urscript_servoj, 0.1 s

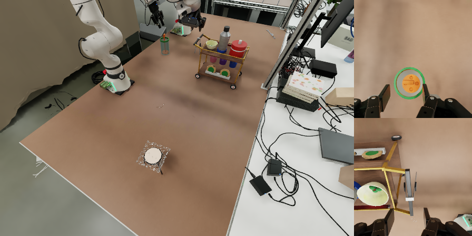R joints -6 -9 39 -123 40 126 102, 418 -115 352, -2 51 -86, -100 -2 1, 51. L joints -8 -64 -78 -130 -41 110 -64, 26 50 241, 43 2 -90, 5 -100 0, 55. Camera 825 -1088 780, -30 52 -80, 87 49 -1
servoj([-0.1045, -0.1534, 0.6885, -2.1530, 0.7007, 2.2070, 1.7805]) # right
rq_move(108) # right
servoj([-0.1320, -1.1129, -1.3608, -2.2768, -0.7116, 1.9190, -1.1191]) # left
rq_move(96) # left

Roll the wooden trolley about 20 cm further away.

servoj([-0.1056, -0.1472, 0.6902, -2.1517, 0.6945, 2.2110, 1.7797]) # right
rq_move(110) # right
rq_move(95) # left
